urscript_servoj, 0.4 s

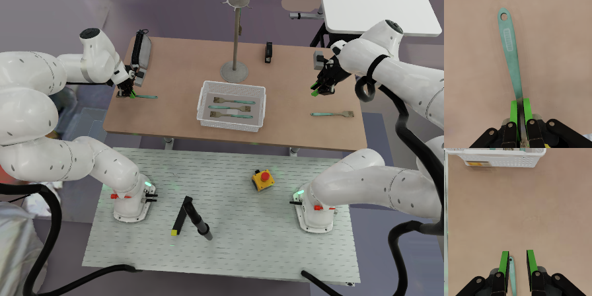R joints 35 -32 -37 -147 4 121 -87, 396 -365 155, 1 37 -93, 100 -2 0, 28. L joints -27 -21 36 -153 12 135 95, 397 451 60, 0 -7 -100, -100 7 -1, 10. Camera -258 -5 980, 40 2 -91, 6 -100 0
servoj([0.6078, -0.5589, -0.6457, -2.5648, 0.0719, 2.1163, -1.5263]) # right
rq_move(175) # right
servoj([-0.4679, -0.3727, 0.6336, -2.6648, 0.2095, 2.3573, 1.6624]) # left
rq_move(227) # left

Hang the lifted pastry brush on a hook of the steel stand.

servoj([0.7823, -0.5890, -0.6759, -2.5130, 0.3623, 2.1296, -1.5319]) # right
rq_move(176) # right
servoj([-0.6646, -0.4594, 0.7443, -2.5918, -0.2017, 2.2167, 1.8148]) # left
rq_move(255) # left
